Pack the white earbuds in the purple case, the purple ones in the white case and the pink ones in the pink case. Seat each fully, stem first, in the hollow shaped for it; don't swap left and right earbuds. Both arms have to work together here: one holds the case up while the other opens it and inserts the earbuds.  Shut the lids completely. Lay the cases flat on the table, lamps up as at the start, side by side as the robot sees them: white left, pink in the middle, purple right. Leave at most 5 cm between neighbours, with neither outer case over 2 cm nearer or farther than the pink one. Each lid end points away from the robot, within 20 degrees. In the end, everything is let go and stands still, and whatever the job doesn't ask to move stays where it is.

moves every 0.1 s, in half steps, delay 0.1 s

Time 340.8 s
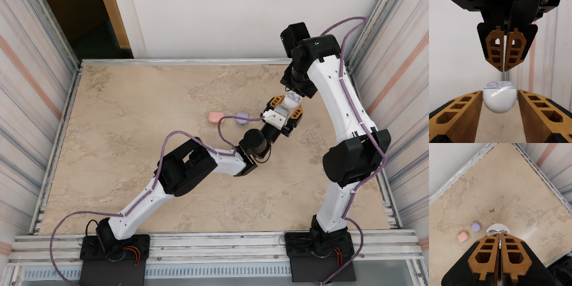C561 R567675391523591536577506437000 L562685390557467575579497439049

R506490507489498495500
R507498503486498496500
R507500503486498496500
R508500501486498496500
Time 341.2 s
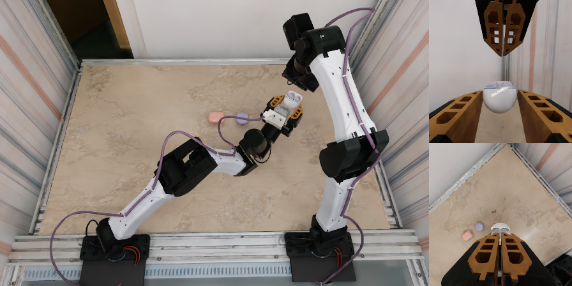C561 R567668392522590537577507437000 L562685390557467575579497439049

R535510504486506496500 L484512517495494502490
R562518503485514496500 L467522536491490507490
R568524503483516495500 L447532553485486509490
R556524502483512495500 L433544560479484513490
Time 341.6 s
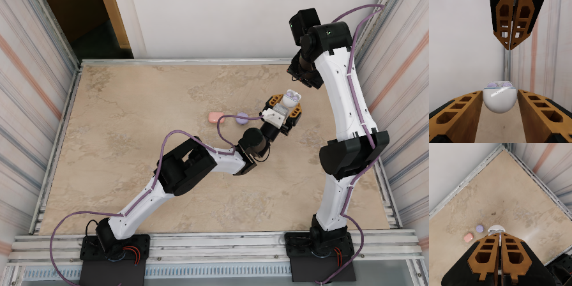C561 R573666392524590537573508432000 L560686394556468577580497441049

R538524503485508496500 L425546559476482511490
R525524502485504496500 L445526537482486507490
R521524502484502497500 L445520531482486506490
R516524503484500497500 L442524529482486507490
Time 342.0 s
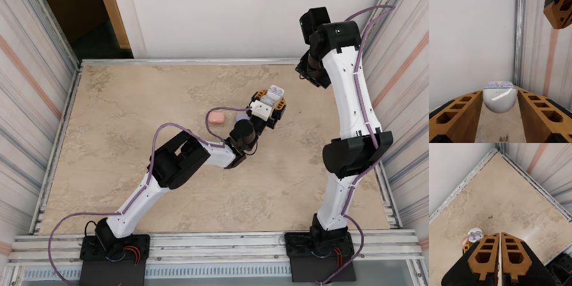C561 R576666392525590536571508430000 L551692402551478583585497447049

R513524501484500497500 L428534537477482508490
R510524502484500497500 L436528533482484507490
R510524502484500497500 L429530533481482505490
R510524502484500497500 L427534528480482507490
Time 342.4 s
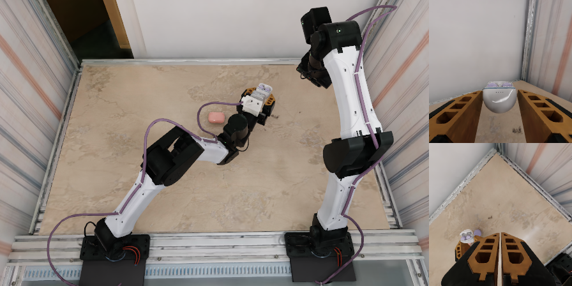C561 R576666392525590536571508430000 L541696409546487588589497454049

R510524502484500497500 L418538528477480508490
R510524502484500497500 L432528521482482506490
R510522498484498497500 L428528521482480506490
R507514490486498496500 L423530517481480505490
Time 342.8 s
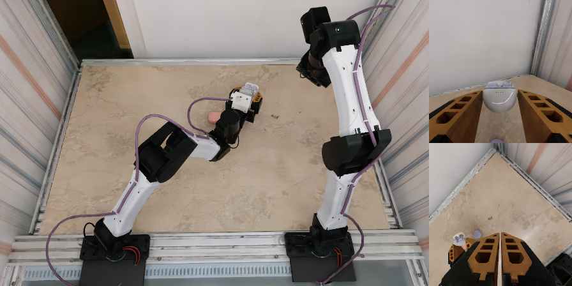C561 R577668394526590534570506429000 L531701414539496592592496461049

R504506486488498497500 L412538517478478506490
R503502484490498498500 L426528514483482504490
R503502484490498498500 L423528513483480504490
R501502483490498498500 L419532507482480506490
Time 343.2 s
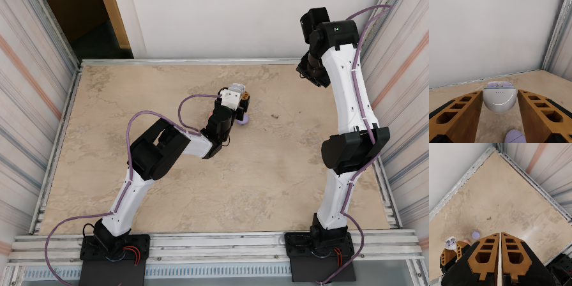C561 R577669395526591533571506429000 L521705417532503595595496468049

R503502484490500498500 L408538506480478507490
R503502484490500498500 L424528505483480504490
R501502483490500498500 L420526503483480504490
R503502484490500498500 L416530497483480504490
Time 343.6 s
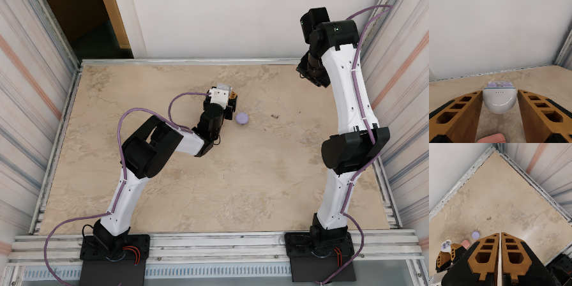C561 R577669395526591533571505429000 L510709419524512596597497477049

R503502484490500498500 L407536495481476505490
R501502483490500498500 L421528497485478504490
R503502484490500498500 L419530491483478504490
R503502484490500498500 L417532486483478504490
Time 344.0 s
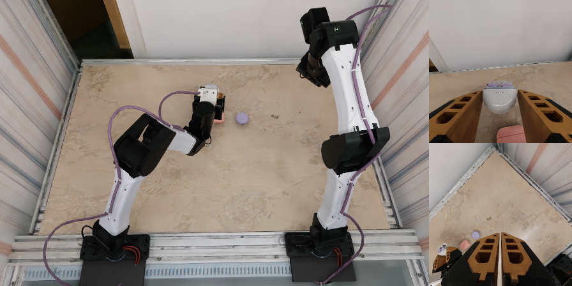C561 R577669395526591533571505429000 L498714420514520597599497486049

R503502484490500498500 L409534483482478506490
R501502483490500498500 L420528488485480504490
R503502484490500498500 L433530484488482503490
R503502484490500498500 L449530482490484502490
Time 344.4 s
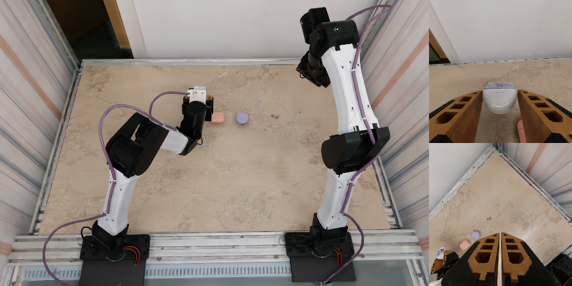C561 R577669395526591533571505429000 L488718420507526596600499493049

R501502483490500498500 L454532480490486502490
R503502484490500498500 L457528484492486503490
R503502484490500498500 L459526485492488503490
R501502483490500498500 L465522485495488502490
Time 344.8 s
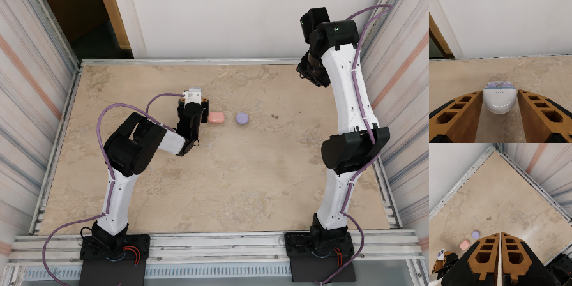C561 R577669395526591533571505429000 L484721419503529596600499497049

R503502484490500498500 L474524485495490502490
R503502484490500498500 L478526486495492502490
R503502484490500498500 L480532485495492502490
R503502484490500498500 L480536485497494503490
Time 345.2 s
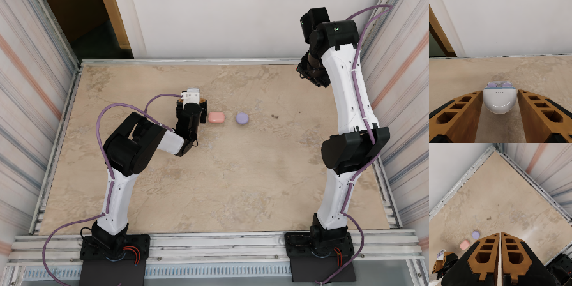C561 R577669395526591533571505429000 L483722419502530595600498498049

R501502483490500498500 L480540485497494503490
R503502484490500498500 L480540485497494503490
R501502483490500498500 L481538488497494503490
R503502484490500498500 L481540488494494504490
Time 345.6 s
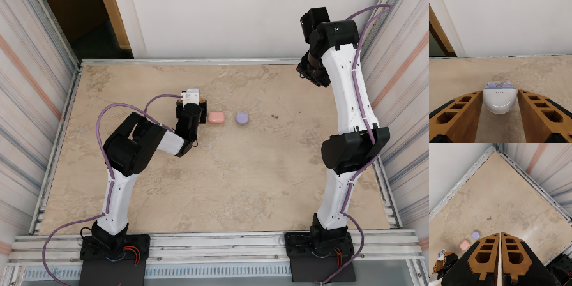C561 R577669395526590534571506429000 L483721419502529596600498498049

R503504484490500498500 L481542488494494504490
R501504483490500498500 L481542488494494504490
R501504483490500498500 L482542486494494504490
R501504483490500498500 L482542486494494504490
R501504483490500498500 L482542486494494504490
R501504483490500498500 L482542486494494504490
R503504484490500498500 L482542486494494504490
R503504484490500498500 L483538488494494504490
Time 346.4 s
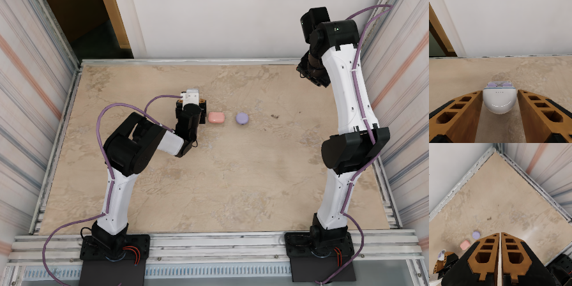C561 R577669395526590534571506429000 L482723418501530595600499499049

R503504482490500498500 L488526493497496503490
R503506482488500497500 L493508497
R503506482488500497500 L496498500
R503506482488500497500
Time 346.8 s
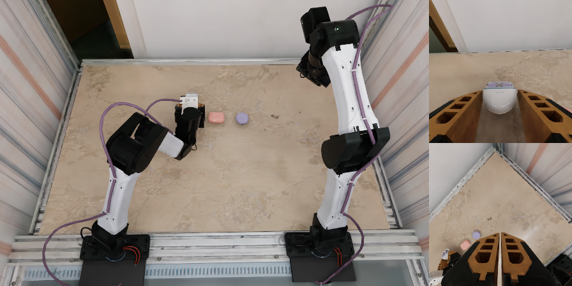C561 R577668395526590534571506429000 L481727417500532595600500500049

R503506482488500497500
R503506482488500497500
R503506482488500497500
R503506482488500497500
R503506482488500497500
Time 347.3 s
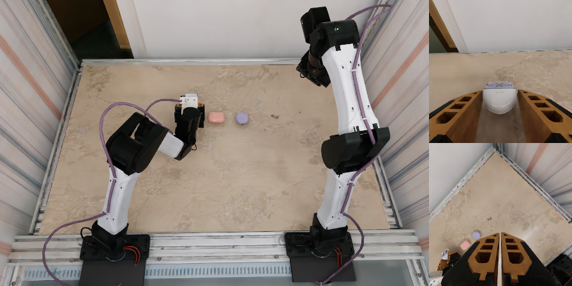C561 R577668395526590534571506429000 L480726417499532595600500501049

R503506482487500499500
R503506482487500499500
R503506482487500499500
R503506482487500499500
R503506482487500499500
R503506482492500499500 L500514496492500499490
R503506482492500499500 L502528490485500500490
R503506482492500499500 L501536483478500499490
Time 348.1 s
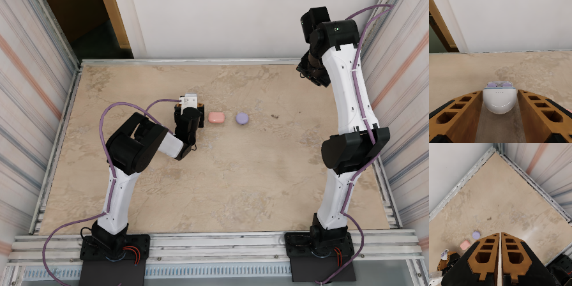C561 R578668395526590534571506430000 L480727417499532595600499501049

R503506482492500499500 L501540477475500502490
R503506482492500499500 L504534476475502502490
R503506482492500499500 L506524476476502501490
R503504482492500499500 L509514478478504499490
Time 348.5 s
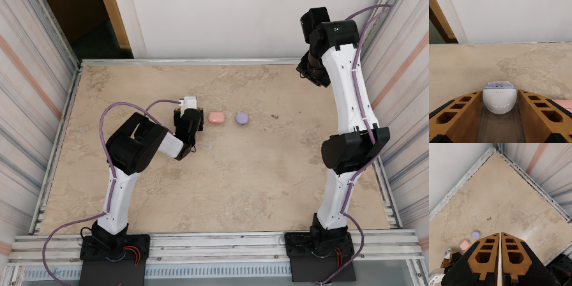C561 R578669395526591533571505430000 L479732415497540591600500503049

R503502484494500499500 L513504480480504500490
R503500484494500499500 L513508475478506501490
R501502483494500499500 L514508473475506502490
R501500483494500499500 L516506472473508502490
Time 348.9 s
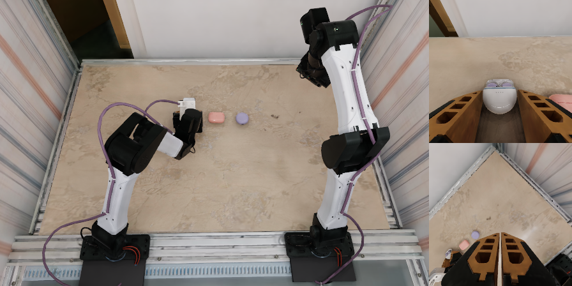C561 R578669395526591533571505430000 L478735413495546589600500505049

R503500484494500499500 L520500474475508498490
R503500484494500499500 L524496473473510497490
R503500484494500499500 L524500473473510497490
R501500483494500499500 L524500475472510499490
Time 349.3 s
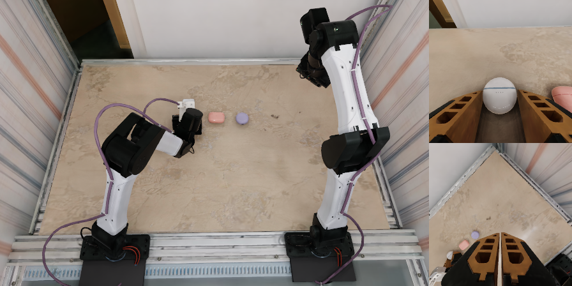C561 R578669395526591533571505430000 L477736411495553585600500506049

R503500484494500499500 L522502475472510499490
R503500484494500499500 L522502475474510500490
R503500484494500499500 L519502476477510499490
R501500483494500499500 L519502476477510499490
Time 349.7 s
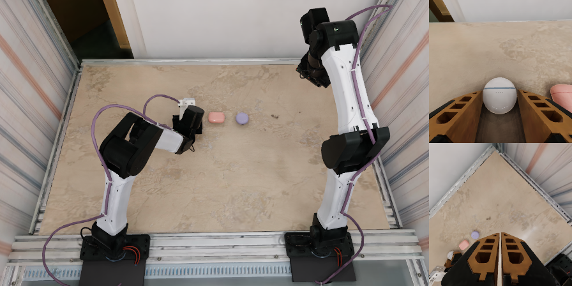C561 R578669395526591533571505430000 L477737410494559581600501507049

R501500483494500499500 L519504476477510499490
R503500484494500499500 L517504475477510499490
R503500484494500499500 L517504475477510499490
R503500484494500499500 L517504475478510499490
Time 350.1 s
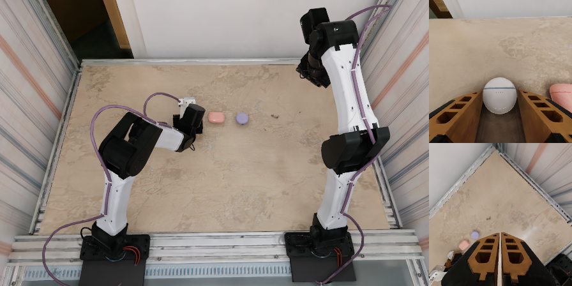C561 R578669395526591533571505430000 L478737410494561579600501507049

R501500483494500499500 L517504475481510498490
R503500484494500499500 L517504477483510499490
R503500484494500499500 L517504477483512499490
R503500484494500499500 L515504476483512499490
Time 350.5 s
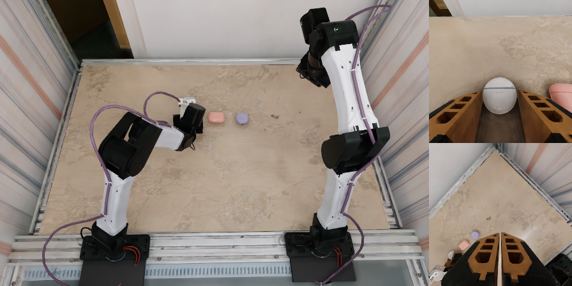C561 R578669395526591533571505430000 L478737410494562578600500507049

R501500483494500499500 L515504476483512499490
R501500483494500499500 L517504477483512499490
R503500484494500499500 L517504477483512499490
R503500484494500499500 L515504476483512499490
R503500484494500499500 L515504476483512499490
R501500483494500499500 L515504476483512499490
R501500483494500499500 L517504475483512499490
R503500484494500499500 L517504477483512499490
R503500484494502499500 L514504478484510502490
R503500484494500499500 L510504481486508503490
R501500483494500499500 L510504481487508501490
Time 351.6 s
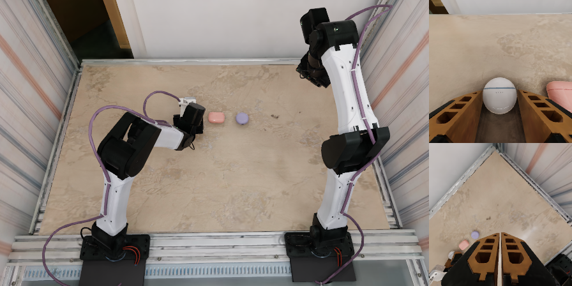C561 R578669395526591533571505430000 L478737409496564577600500505049

R503500484494500499500 L510504481487508501490
R503500484494500499500 L510504481487508501490
R503500484494500499500 L510504481488508502490
R501500483494500499500 L510504481488508502490
R501500483494500499500 L510504481488506502490
R503500484494500499500 L510504481488506502490
R503500484494502499500 L510504481488506502490
R503500484494502499500 L510504482488506502490
R503500484494500499500 L510504481488506502490
R503500484494502499500 L507504483488506502490
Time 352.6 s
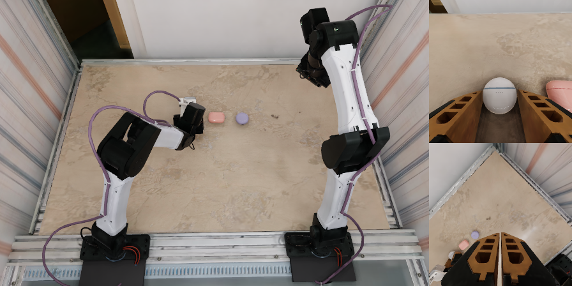C561 R578669395526591533571505430000 L479737409497564576600499505049

R503500484494500499500 L507504483488506502490
R501500483494500499500 L506504485490506502490
R503500484494500499500 L509504484490506502490
R501500483494500499500 L508504486490506502490
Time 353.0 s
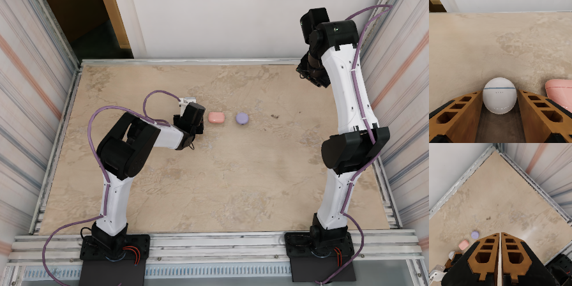C561 R578669395526591533571505430000 L479737409497565576600499505049

R503500484494500499500 L508498486490506502490
R503500484494500499500 L510490487490506502490
R503500484494500499500 L512488488490506502490
R501500483494500499500 L513488490493504501490
R501500483494500499500 L514492493493504501490
R501500483494500499500 L513496495496504500490
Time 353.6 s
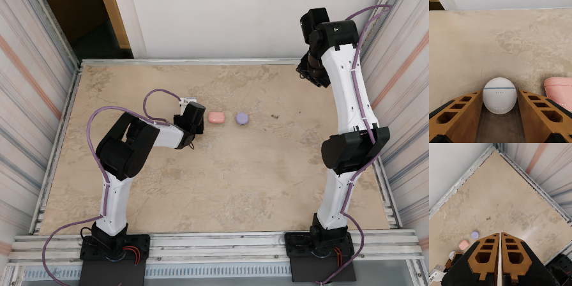C561 R578669395526591533571505430000 L479737408497567575600500504049

R503500484494502499500 L511498496
R503500484494502499500 L511500496
R503500484494502499500 L511504496
R503500484494502499500 L511506496
R503500484494502499500 L511506496
R503500484494502499500 L511506496
R503500484494500499500 L511506496
R503502484494500499500 L511506496
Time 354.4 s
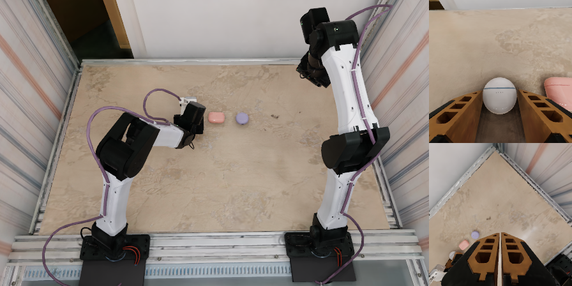C561 R578669395526591533571505430000 L479737408497567574600500504049

R503504484492500499500 L511506496
R503504484492500499500 L511506496
R503504484492500499500 L508506497
R503504484492500499500 L508506497
R503504482492500499500 L503506497
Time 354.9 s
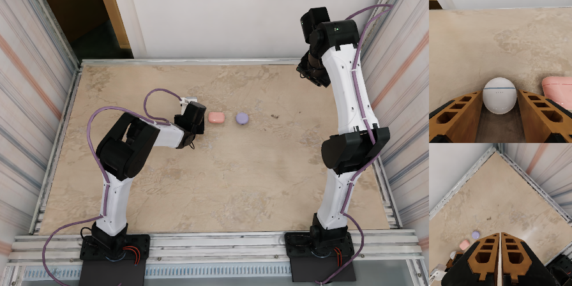C561 R578669395526590534571505430000 L480737408498567574600499503049

R503506482492500499500 L501506498
R503506482492500499500 L501506498
R502506481492500499500 L501506498
R502506481492500499500 L499506497
R503506482492500499500 L498506499
R503506482492500499500 L498506499
R503506482492500499500 L499506497
R503506482492500499500 L498506499
R503506482492500499500 L498506499
R503506482492500499500 L499506497
R503506482492500499500 L498506499
R503506482492500499500 L498506499
R501506483492500499500 L498506499
R501506483492500499500 L498506499
R503504484492500499500 L498506499
R503504482492502499500 L498506499
R503504484492500499500 L500502500499500502520
R503504482492500499500 L500498500500500500520
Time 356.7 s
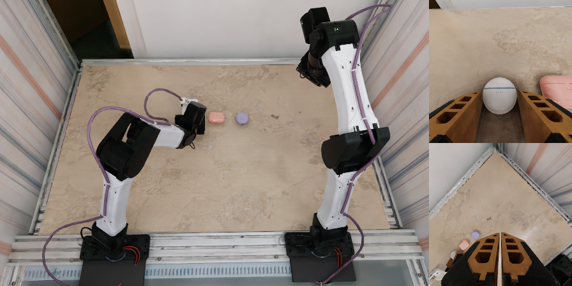C561 R578669395526590533571505430000 L480737408499568574600499502050

R505504483492502499500 L500498500500500500518
R503504482492500499500 L498494504
R503504484492500499500 L498478504
R503504484492500499500 L498464504
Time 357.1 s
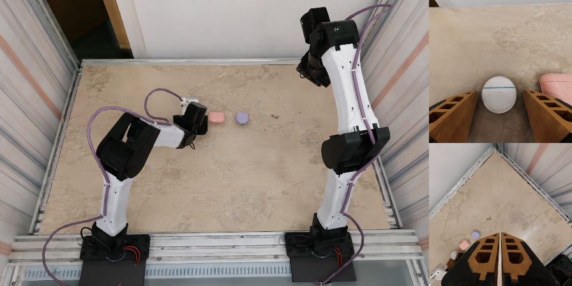C561 R578669395526590533571505430000 L481737407499568573600500502067

R503504484492500499500 L498448504
R503504484492500499500 L498432504
R503504484492500499500 L497414501505498498500
R503504482492500499500 L499400502509498495500
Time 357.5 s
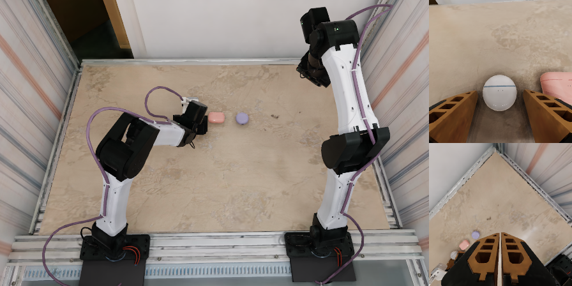C561 R578669395526590533571505430000 L480736406498571570600502501068

R503504484492500499500 L502384496511498494500
R503504484492500499500 L503378488513498495500
R503504484492502499500 L502390486511498496500
R503504484492502499500 L499402487511496496500
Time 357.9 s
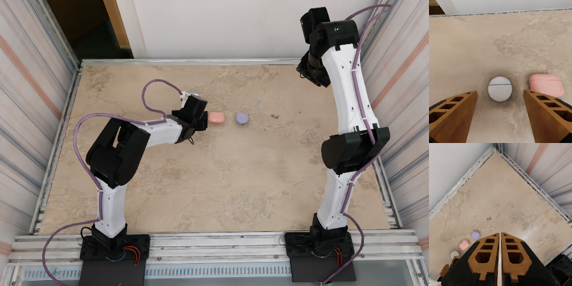C561 R578669395526590533571505430000 L481725404500571571600501500068

R503504482492500499500 L493428495510496498500
R503504482492502499500 L489446500510494498500
R503504482492500499500 L489452504510494498500
R503504484492500499500 L491452507512494497500
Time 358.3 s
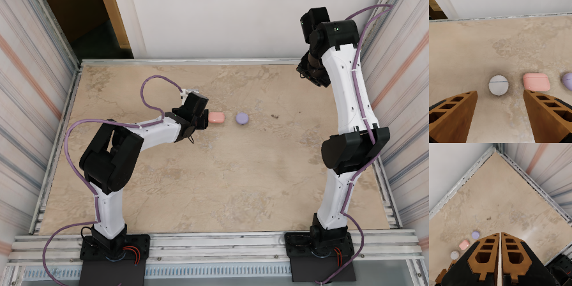C561 R578669395526590533571505430000 L482722402500572570600501500068

R505504483492502499500 L492450509512494497500
R503504484492500499500 L493448510515494496500
R503504482492500499500 L493448510515496496500
R503504484492500499500 L493448510515496496500
R503504482492500499500 L493448510515496496500
R503504482492500499500 L493448510515496496500
R503504484492500499500 L493448510515496496500
R503504484492500499500 L493448510515496496500
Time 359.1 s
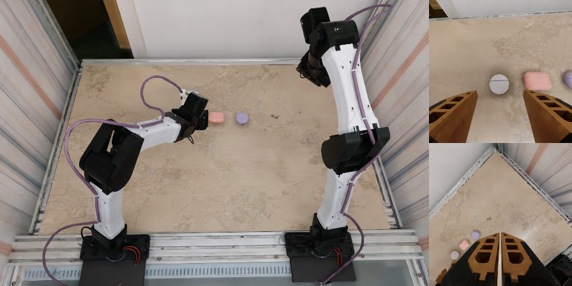C561 R578669395526590533571505430000 L481721402499572570600501500068

R503504484492500499500 L493454510512496497500
R503504484492500499500 L492470508510496498500
R503504484492502499500 L492490508506496501500
R503504484492502499500 L493498506
